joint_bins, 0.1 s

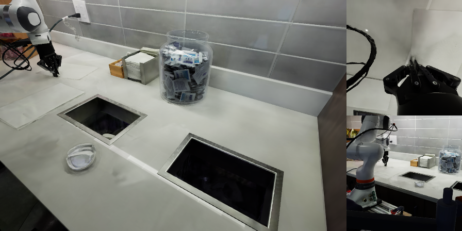R joints 28 41 9 -88 -8 130 110, 578 412 14, 1 0 -100, 94 34 1, 9. Camera 233 -577 399, 66 44 -61, 57 -82 2

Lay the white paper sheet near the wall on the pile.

128 123 129 130 129 120 127 0
